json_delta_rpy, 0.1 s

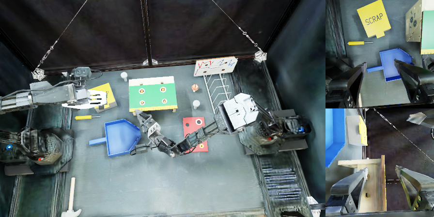R 94 65 127, 76 65 -2, 1 1 100, 59. L 111 232 209, 32 0 -95, -2 -100 -1, 58. Camera -287 -20 983, 42 -2 -91, -9 -100 -2

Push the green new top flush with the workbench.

{"right": {"position": {"x": -0.3, "y": -1.6, "z": 2.9}, "rotation": {"roll": 1.5, "pitch": 2.1, "yaw": -2.1}, "grip": 1.00}, "left": {"grip": 1.00}}
